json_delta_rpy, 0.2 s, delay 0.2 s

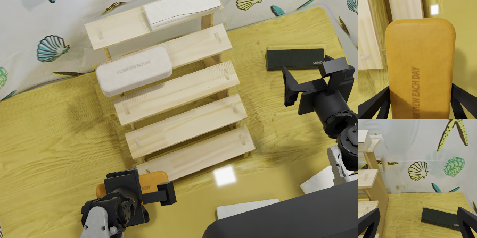R 457 -250 307, 95 0 -32, 1 -100 2, 89. L 319 161 160, 29 -22 -93, -95 4 -31, 69. Camera 162 101 1119, 30 -8 -95, -25 -97 0

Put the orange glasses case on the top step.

{"left": {"position": {"x": 36.8, "y": -3.5, "z": 39.3}, "rotation": {"roll": 0.1, "pitch": -1.2, "yaw": 1.6}, "grip": 0.31}}
